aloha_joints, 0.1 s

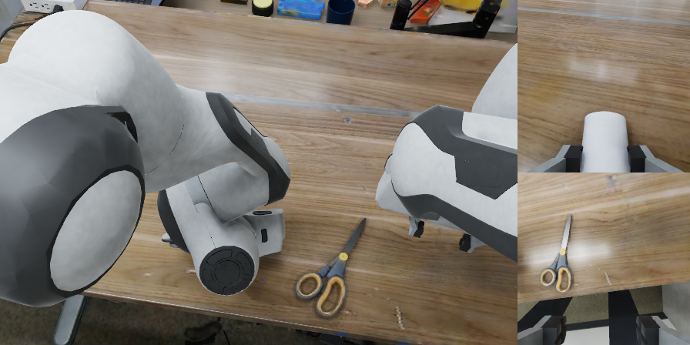R joints 1 -12 2 -149 5 126 54, 383 -218 220, -19 6 -98, -17 -98 -3, 52. L joints -19 30 -1 -134 129 152 -114, 467 99 15, 62 16 -76, 24 -97 -1, 30. Camera 93 -15 794, 52 7 -85, 14 -99 0
[-0.328, 0.522, -0.016, -2.337, 2.255, 2.646, -1.997, 0.38, 0.017, -0.206, 0.038, -2.603, 0.095, 2.203, 0.949, 0.67]

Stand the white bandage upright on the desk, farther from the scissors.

[-0.318, 0.442, 0.009, -2.361, 2.151, 2.730, -1.883, 0.35, 0.031, -0.056, 0.043, -2.518, 0.131, 2.214, 0.986, 0.63]
